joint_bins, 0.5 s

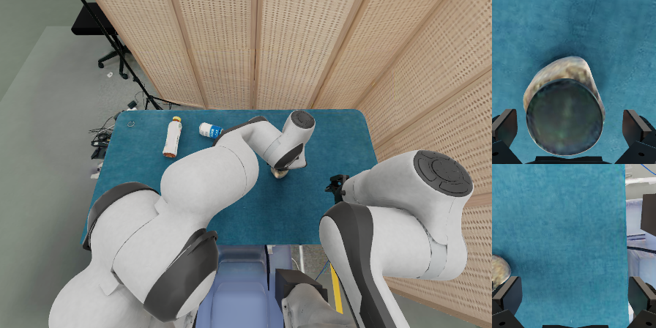R joints 1 -41 0 -153 1 113 46, 333 -243 307, 2 2 -100, -100 1 -2, 85. L joints -22 32 -15 -100 10 131 79, 541 -133 107, 0 0 -100, -26 97 0, 84. Camera 231 -3 858, 37 3 -93, 8 -100 0

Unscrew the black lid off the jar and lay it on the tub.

128 128 128 128 128 128 128 255 128 128 128 129 128 128 128 254
